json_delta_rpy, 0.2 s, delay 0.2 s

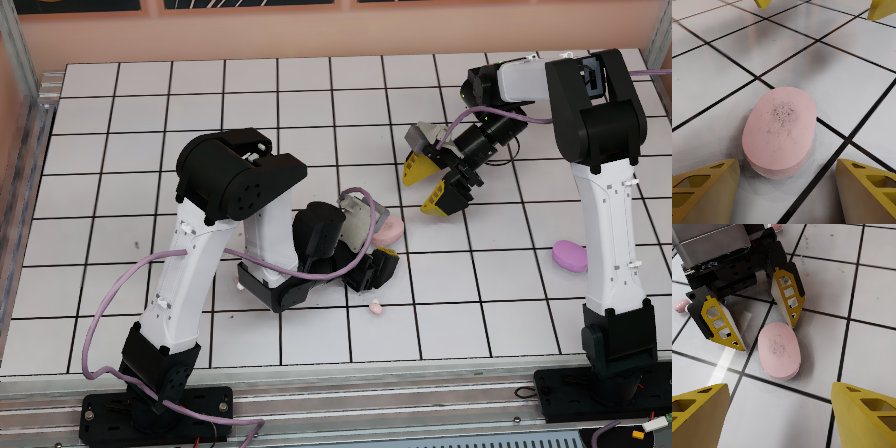R 335 -84 75, -26 76 -59, 96 29 -5, 63. L 288 -11 12, 62 -66 -43, -73 -68 -1, 54. Camera -672 116 1124, 67 -5 -74, -7 -100 0

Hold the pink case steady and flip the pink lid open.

{"right": {"position": {"x": -1.3, "y": -0.8, "z": -6.2}, "rotation": {"roll": -0.2, "pitch": 1.0, "yaw": 0.3}, "grip": 0.69}, "left": {"position": {"x": 0.6, "y": -0.6, "z": -1.2}}}
